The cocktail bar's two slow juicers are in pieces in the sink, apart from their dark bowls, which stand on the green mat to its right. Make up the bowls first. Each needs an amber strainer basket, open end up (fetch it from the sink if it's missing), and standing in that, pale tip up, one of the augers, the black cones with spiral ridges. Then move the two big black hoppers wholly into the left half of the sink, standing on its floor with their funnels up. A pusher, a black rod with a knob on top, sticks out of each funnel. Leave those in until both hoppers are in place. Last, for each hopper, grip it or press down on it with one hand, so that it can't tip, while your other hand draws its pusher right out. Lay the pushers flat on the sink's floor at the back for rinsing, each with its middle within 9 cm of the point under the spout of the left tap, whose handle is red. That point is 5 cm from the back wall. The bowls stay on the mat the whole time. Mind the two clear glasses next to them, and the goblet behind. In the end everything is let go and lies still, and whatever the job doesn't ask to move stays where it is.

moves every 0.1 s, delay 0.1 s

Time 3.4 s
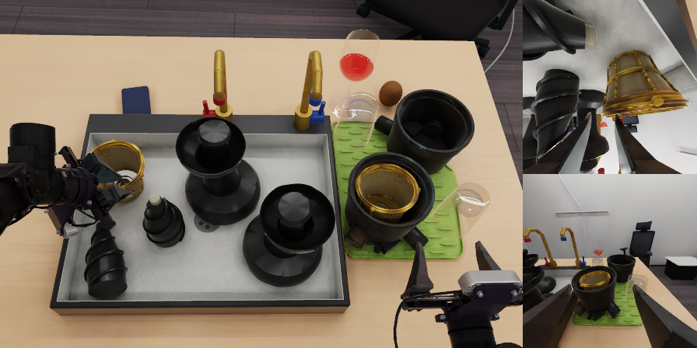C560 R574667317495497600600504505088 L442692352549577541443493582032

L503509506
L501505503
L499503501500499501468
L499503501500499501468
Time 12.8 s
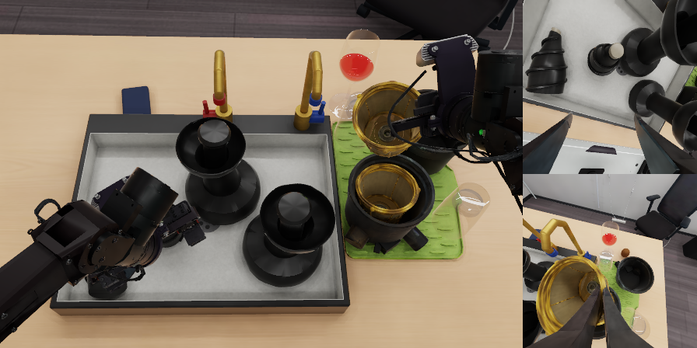C560 R564643366485566573597496524004 L461679316508594533587477544086

R553516530494523504497 L448529500500506522500
R553516529494524503497 L454525500499505520500
R551516528494524503497 L467521503499505515500
R550517526494524504497 L478518505498504513500
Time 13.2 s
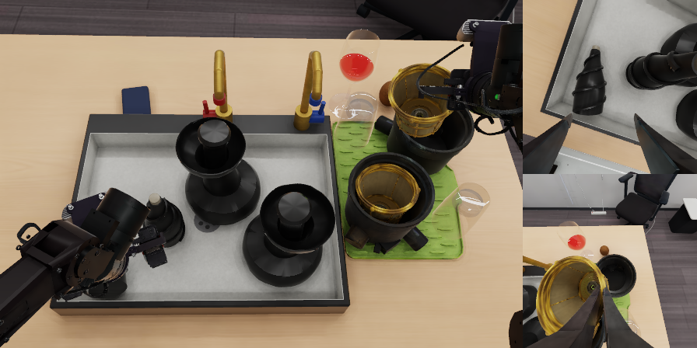C560 R583649379502572570600501496004 L443690315487594532592500539086

R541522519495522504497 L489511505499503508500
R534526513495521503497 L494505502500501505500
R521524506496515501497 L497501501
R511521501498510500497 L497501501
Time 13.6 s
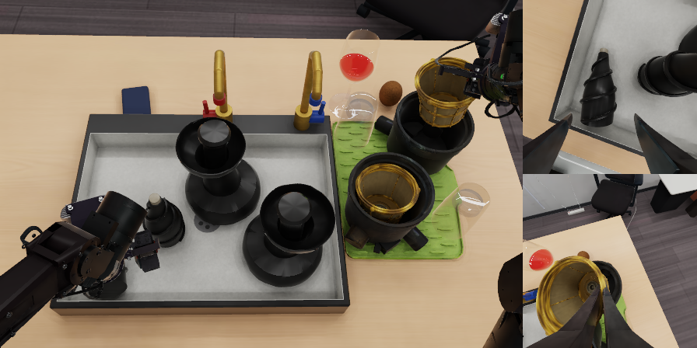C560 R597658387516576562595504470004 L440693315481593531593507536086

R506511499500505500497 L498501501
R504503500501503499497 L497501501
R503496500 L498501501
R503496499
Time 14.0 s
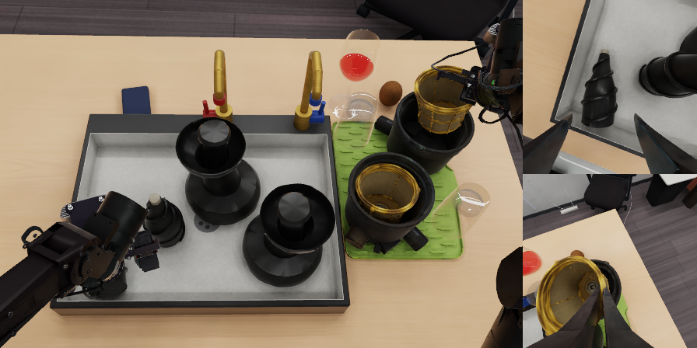C560 R598663387519578560594505465004 L439693316479593531593509536086

R503497498
R504497498
R503497499
R502498499
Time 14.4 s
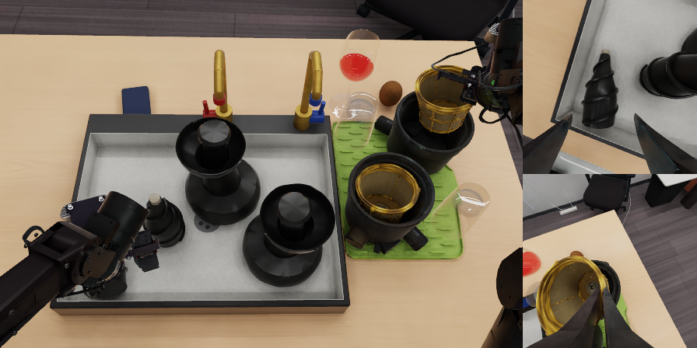C560 R599663387520577560593504464004 L439693316479593531593509536086

hold
hold
hold
hold
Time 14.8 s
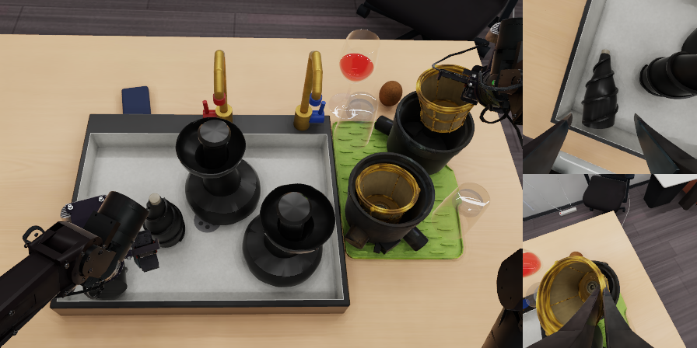C560 R599663387521577561593504464004 L439694316479593531593509536086

R500506498503500508497 L494510502500506499500
R501513496506499515497 L488520505500511498500
R500524498505499513497 L490528508500509498500
R499530502503499506497 L497530513501506498500
R496535504 L500525512501503498500
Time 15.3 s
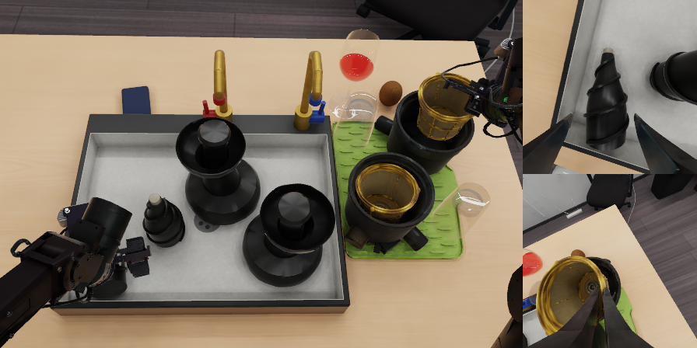C560 R601670385512577563591516463004 L434702317481593532595509529086

R496535504 L500520510
R497530504 L501510506
R498527505 L502504502
R498522505 L502501501
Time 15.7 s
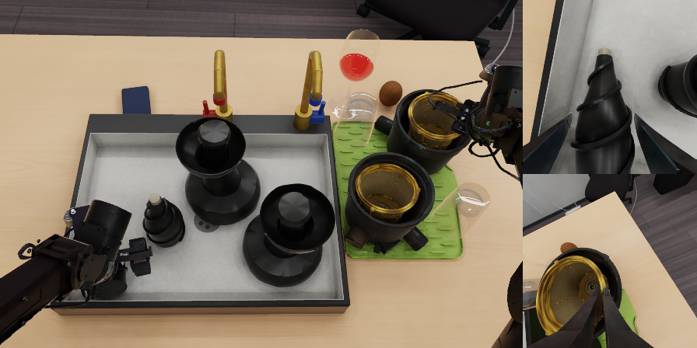C560 R600683385512577563591517463004 L434708320482593533596509528086

R498519504 L502501500
R497512503 L502501499499500499460
R497506502 L501501499499500499460
R497504501 L501501499500500499460
